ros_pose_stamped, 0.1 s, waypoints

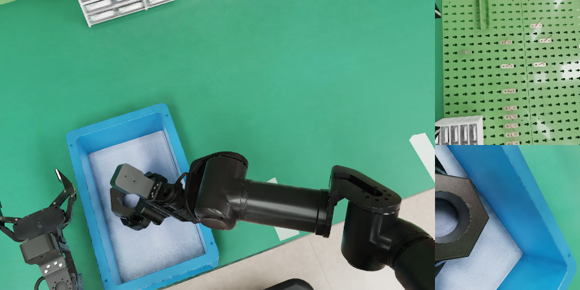R 508 158 37, 43 49 -76, 76 -65 0, 86. L 545 315 265, 98 9 16, 10 -99 -7, 107. Camera 164 82 1089, 36 -13 -92, -34 -94 0
right_pose: {position: {x: 0.5083, y: 0.1582, z: 0.0365}, orientation: {x: -0.852, y: -0.392, z: -0.315, w: 0.142}}
right_gripper: {position: 0.0864}
left_pose: {position: {x: 0.5445, y: 0.3153, z: 0.2651}, orientation: {x: -0.647, y: -0.008, z: -0.760, w: 0.062}}
left_gripper: {position: 0.1074}

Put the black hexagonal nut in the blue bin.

right_pose: {position: {x: 0.5064, y: 0.1591, z: 0.0322}, orientation: {x: -0.853, y: -0.393, z: -0.314, w: 0.142}}
right_gripper: {position: 0.0454}
left_pose: {position: {x: 0.5445, y: 0.3154, z: 0.2651}, orientation: {x: -0.646, y: -0.008, z: -0.761, w: 0.062}}
